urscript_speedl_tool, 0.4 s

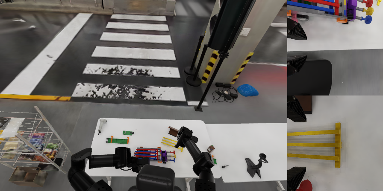R 368 1334 650, -13 99 6, -39 0 -92, 92. L 54 1274 376, 51 86 -1, -2 0 -100, 34. Camera 1398, 2 72 69, 100 -3 0

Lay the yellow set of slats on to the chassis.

speedl(in_tool([0.001, 0.001, 0.044, -0.01, 0.02, 0.02]), a=5) # right
rq_move(27) # right
speedl(in_tool([0.000, 0.000, 0.000, 0.00, 0.00, 0.00]), a=5) # left
rq_move(170) # left
